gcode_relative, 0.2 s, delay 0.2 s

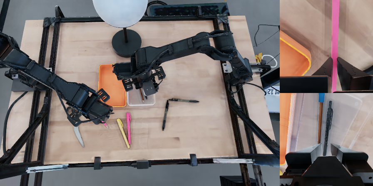R -24 -19 45, 0 -2 -100, 33 -95 2, 19. L -137 210 34, 2 4 -100, -67 75 2, 6. Camera -306 12 809, 30 -2 -95, -3 -100 1

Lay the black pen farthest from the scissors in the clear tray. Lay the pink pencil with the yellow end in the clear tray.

T1 G91 G1 X-18.1 Y-48.2 Z-10.1 A-0.2 B0.0 C14.4 S31.6
T2 G91 G1 X29.0 Y-40.7 Z6.2 A0.1 B0.6 C-5.3 S0.0
